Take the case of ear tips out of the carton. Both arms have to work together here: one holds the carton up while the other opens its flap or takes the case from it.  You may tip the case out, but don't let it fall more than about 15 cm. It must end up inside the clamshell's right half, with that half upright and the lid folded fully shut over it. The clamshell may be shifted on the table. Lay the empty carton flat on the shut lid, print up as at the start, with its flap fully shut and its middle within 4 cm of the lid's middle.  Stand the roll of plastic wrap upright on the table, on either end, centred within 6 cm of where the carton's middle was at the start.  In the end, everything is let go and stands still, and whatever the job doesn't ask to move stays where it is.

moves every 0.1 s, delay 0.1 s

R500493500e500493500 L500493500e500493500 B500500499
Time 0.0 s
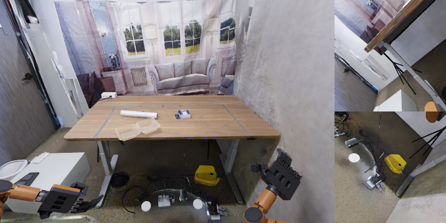C528 R634664392489570571401494490150e629635284 L374689377471534590596505529151e360639280 E500528

R500486500e500486500 L500486500e500486500
R500482500e500482500 L500482500e500482500
R500482500e500483500 L500482500e500483500
R500483500e500483500 L500483500e500483500
R500483500e500483500 L500483500e500483500
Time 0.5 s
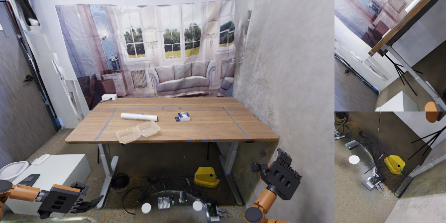C528 R637658396489570571401494490150e632629288 L376683380471534590595505529151e363634283 E500528

R500482500e500482500 L500482500e500482500
R500482500e500482500 L500482500e500482500
R500483500e500483500 L500483500e500483500
R500483500e500483500 L500483500e500483500
R500482500e500483500 L500483500e500483500
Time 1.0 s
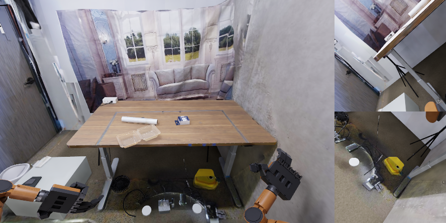C529 R637669397488570571401494489150e634640289 L377694379470534589595505530151e364645281 E500528

R500482500e500482500 L500482500e500482500
R500489500e500488500 L500488500e500488500
R500496500e500496500 L500496500e500496500
Re500499500 Le500499500
Re500499500 Le500499500
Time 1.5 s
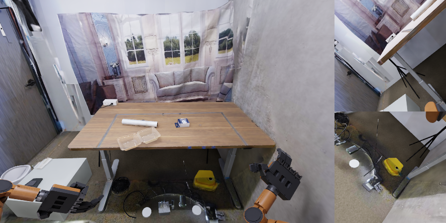C528 R635660394488570571401494488150e633632286 L375686376470534589595505531151e363636279 E500528

Re500499500 Le500499500
Re500499500 Le500499500
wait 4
R497497501499499499500 L503494500498499499500
R495494503498497499500 L506488501496498498500
R489487506497494498500 L513474502492497497500
R484481507496492496500 L518463502488496495500e497495523
R481477509495491495500 L522455504486495494500e496491531
R479475510493490495500 L525451503484494494500
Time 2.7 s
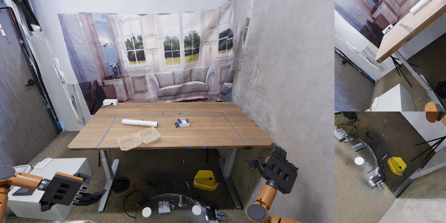C528 R629654397485575564402499478150e638631286 L382673375466552579593504537151e364634287 E500528

R477475512493488495500 L526448505484494493500
R476475513494488495500 L527449505483494492500e504480545
R474475514493487494500 L531450506481493491500e503477544
R471476516492486494500 L532453505480492491500
R469477519491485493492 L536455506478491490500
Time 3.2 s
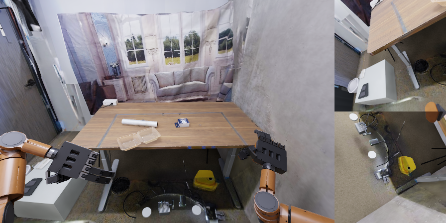C528 R615650404482586548410505457150e645636290 L397655380468582548588507547151e366633315 E500528

R467477522490484493492 L539457506475491489500
R464478524490483493495 L541460506474490488500e513471531
R462479526490481492495 L543463505472489488500e511474523
R461481528489481492492 L543469504471490488500
R461483529489482491492 L545472504471489487500
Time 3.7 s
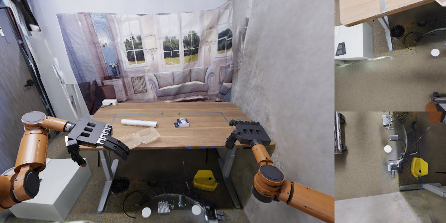C528 R595640417485597521431505428133e647630304 L419634381484598491579518559151e377618333 E500528

R462484528490482492493 L543477503472489488500
R464486528490483493493 L540481503473490488500
R471488523492487494495 L532485503478492490500
R477489518494490496500 L525488502483494493500
R485493512496493497500 L517492501489496495500
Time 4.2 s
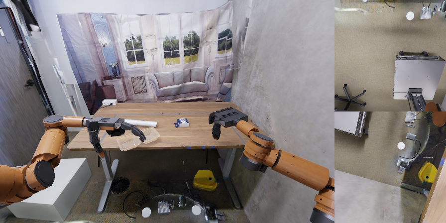C528 R577635431497600498457497410117e641617323 L440624383510581442573534560151e389612336 E500528

R491494507498496498500 L510496501494498497500
R496498503 L505498500497499499500
R499498501
hold
hold
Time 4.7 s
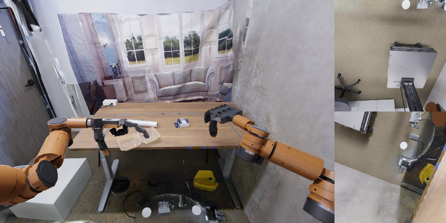C528 R573633434500600495462495408117e639612328 L444622383515576436572536559151e391612336 E500528

B505500501
B510500503
B515500505
B519501506
B521501506
B521501507
B521501507
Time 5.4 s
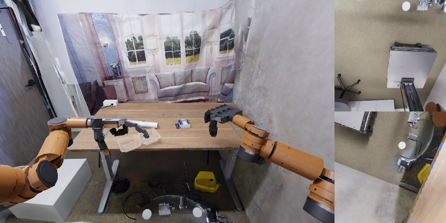C528 R573630434500600495464495407117e641610329 L445619380516576436571536561151e393609332 E500528

B521501507
B521502507
B521502507
B521502508
B521502508
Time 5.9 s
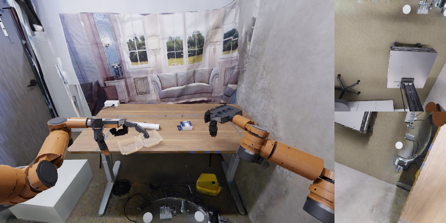C528 R573629433500600495463495407117e639609327 L444618380515576436571536560151e391608333 E500528

B521502508
B521503508
B522503507
B522503507
B522502507
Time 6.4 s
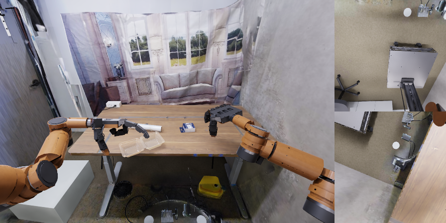C528 R568633431500600495463495407117e634613325 L439622379515576436572536560151e386612331 E500528

B521502508
B521502508
B521502508
B521503508
B521503507
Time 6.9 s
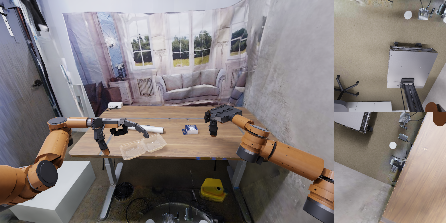C528 R573629435500600495463495407117e640609330 L444618382515576436571536560151e392608334 E500528

B521503507
B521502507
B521502507
B522502508
B522502508
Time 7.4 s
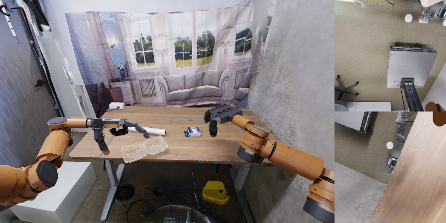C528 R575626432500600495464495407117e643606327 L446616378516576436571536561151e395605330 E500528

B522502508
B522502508
B521503507
B521503507
B521503507
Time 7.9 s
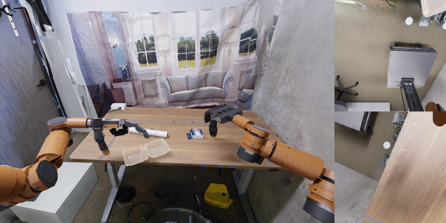C528 R571630433500600495463495407117e638609328 L442619380515576436571536560151e391609332 E500528

B521502507
B521502507
B521502508
B521502508
B522502508
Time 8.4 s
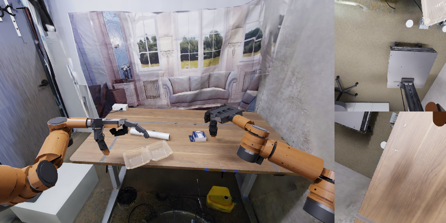C529 R572630430500600495462495408117e637609324 L442619379515576436572536559151e390609331 E500528

B522502508
B522502507
B522503507
B521503507
B521503508
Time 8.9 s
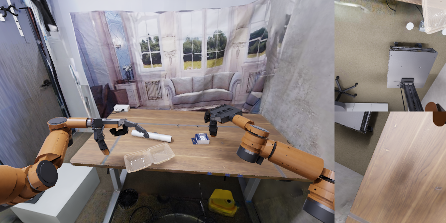C528 R569631428500600495461495408117e634610321 L439620377514576436572536559151e387610330 E500528

B521502508
B521502508
B521502508
B522502508
B522502507
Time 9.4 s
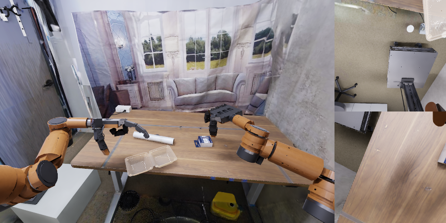C528 R571627430500600495464495407117e638606325 L442616377516576436571536560151e391606329 E500528

B522502507
B522502507
B521502507
B521503507
B521503508
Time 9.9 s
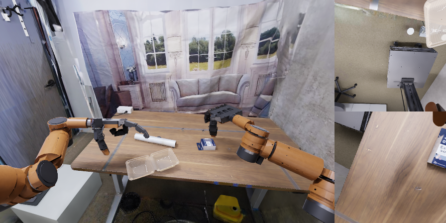C528 R573629434500600495463495407117e639608328 L444618381515576436571536560151e391608334 E500528

B521503508
B522502508
B522502508
B522502507
B522502507
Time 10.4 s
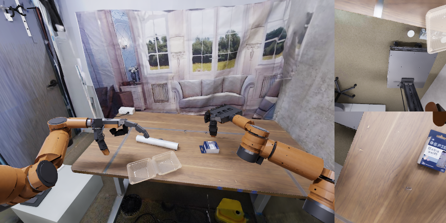C528 R569628433500600495463495407117e636608328 L440618381515576436572536560151e388607333 E500528

B521502508
B521502508
B516502506
B511502504
B507502503
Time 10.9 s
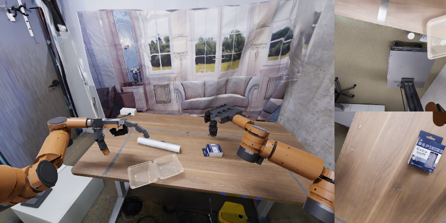C528 R572628431500600495463495407117e639607326 L443617379515576436571536560151e391607331 E500528

hold
hold
hold
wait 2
R501505498500500499500
R502509497500500498500
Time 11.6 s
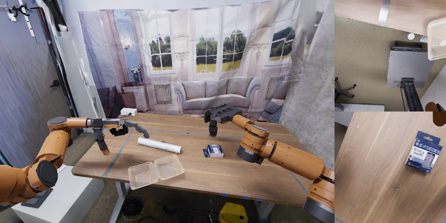C528 R573628431501600495463496407117e639607325 L444617379515576436571536560151e391607331 E500528

R505519492500500494500
R507529488500501491500
R507534486499501490500
R507536485499500489500
R506529488500500491500
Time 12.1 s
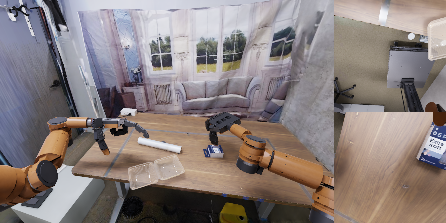C528 R576642425515599495462501408117e639611322 L444617379515576436571536560151e391607331 E500528

R505523490500500493500
R503516493500500495500
R502510496500500497500
R501504498
hold
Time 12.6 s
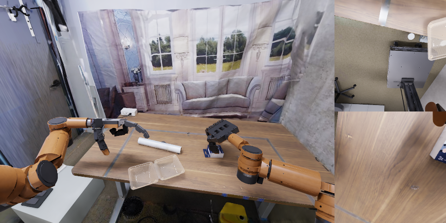C528 R578651422525597495462505408117e639614319 L444617379515576436571536560151e391607331 E500528

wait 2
R500506500
R500511500
R500518500
R500524500
R501526500
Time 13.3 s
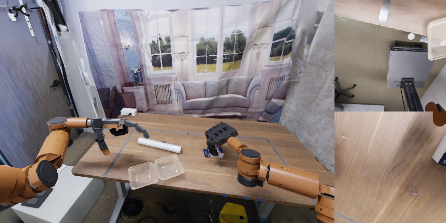C528 R578657422525597495462505408117e638615318 L444617379515576436571536560151e391607331 E500528

R501525501
R501514501500500499485
R500503502500500499485
R499500502500500500488
R500499502500500500488
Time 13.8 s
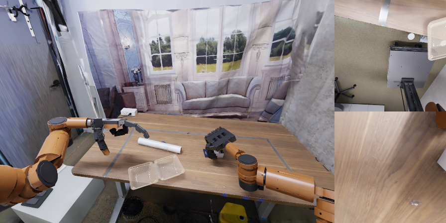C528 R578665422526596495462505408096e637617316 L444617379515576436571536560151e391607331 E500528

R500499503500500500488
R500499503500500500488
R500500501500500500495
R500500501
R500499501500500500480
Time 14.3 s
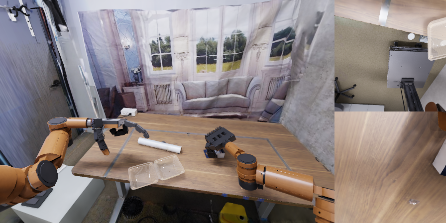C528 R578665423526596495462505408075e636617317 L444617379515576436571536560151e391607331 E500528

R499499500500500500481
R499500500500500500495
hold
hold
hold
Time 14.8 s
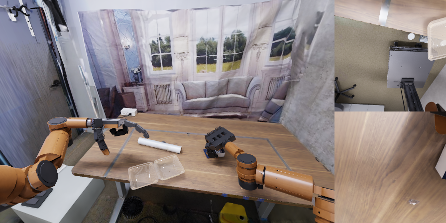C528 R578665424526596495462505408057e636616317 L444617379515576436571536560151e391607331 E500528

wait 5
R500492500
R500485500
R500469500
R499455499500500502500
R487453495496503515500
R477455491493506525500
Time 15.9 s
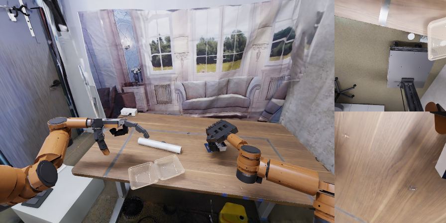C528 R577650423521598493461501408057e638614319 L444617379515576436571536560151e391607331 E500528

R471469488491507531500
R467485485490507535500
R469490485490508535500
R469491485489508535500
R468491484489508535500
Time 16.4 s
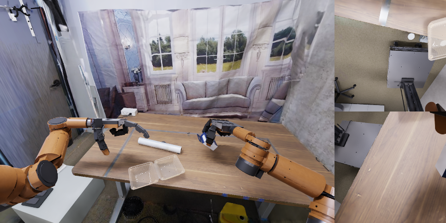C528 R560637415456587477461458418057e635618315 L444617379515576436571536560151e391607331 E500528

R468491484489508535500
R468492484489508535500
R468493484489508535500
R468493483489508535500 L505503499
R467493483489508535500 L509507498
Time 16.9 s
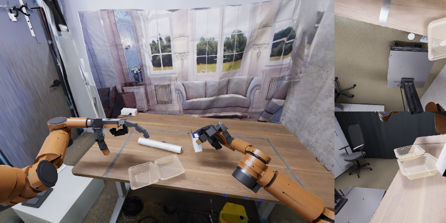C528 R541631407408530475493424435057e625630301 L444617379515576436571536560151e392607331 E500528

R468494484490507534500e473511467 L520514497500501500500
R469494484490507533500e472507469 L530521495500502500500
R475497486491506525500 L536522494499502500500
R479498489493505520500 L539523495499502500500
R486498493496503514500e498500495 L534516496
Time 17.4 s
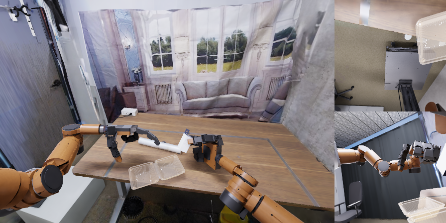C528 R526625401406467490533422448057e609634285 L459626379513576436573536558151e398607330 E500528

R491501494498501506500 L528509498
R496500498 L519505499
L511501499
Re511500508 L505500500
Re511500507
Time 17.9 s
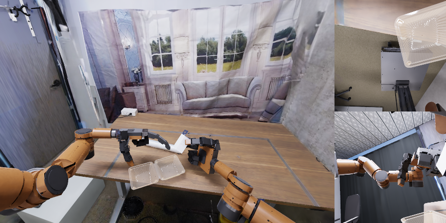C528 R523624399410457494540424449057e608634284 L470630378513575436573536557151e403606328 E500528

hold
hold
hold
hold
hold
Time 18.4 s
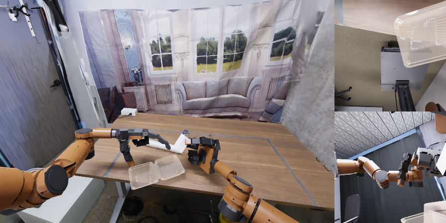C528 R523624399410458493540424449057e610634285 L470630378513575436573536557151e403605328 E500528

hold
hold
hold
L505504505501503500500
L509508511503506500500
Re512499508 L510503507501503499500
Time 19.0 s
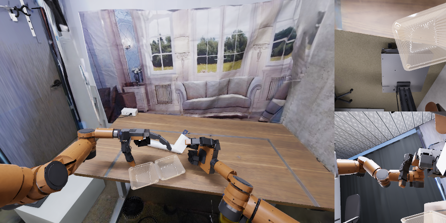C528 R523625399410458493540424449057e610634286 L472632380511577437575535555151e403602331 E500528

Re516498511 L510499501
L509502499
L507503498
L504503498
Re519496515 L502502499
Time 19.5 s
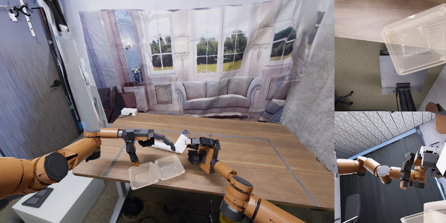C528 R523625399410458493540424449057e613633288 L477634380510577437576535555151e403597334 E500528

Re521496517 L502504498
R499502499 L501506496
R500501500 L500507495
R501500500 L500508495
R501500500499500502500e516495513 L499509495
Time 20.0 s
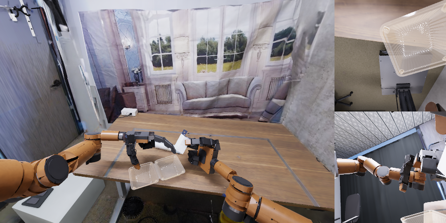C528 R523625399410458493539424449057e617633291 L477637379510577437576535555151e403599333 E500528

R502501500e517495514 L499509495
R503503499500502502500 L502507496
R504503499499504506500 L504506497
R504504499499504507500e507498503 L505506497
R506503499499504508500e509497506 L507506497
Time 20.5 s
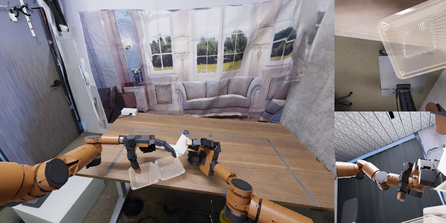C528 R524625399413451497543426448057e619632292 L478641377510577437576535555151e404601331 E500528

R505504498499503506500 L508506497
R504504499499503506500 L508506497
R504502499499502505500 L508507496
R503502499499501503500e509496509 L509507496
R500499500500500500500e512494514 L502502498
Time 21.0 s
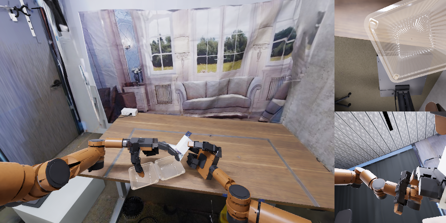C528 R526626399418443502548430447057e620632291 L482645375510577437576535555151e405601331 E500528

R498498501501497495500 L493497500
R497497502501495493500 L485494502
R496496502501495491500 L478491503
R497497501501496493500 L475490504
R498498501500497495500 L474488505
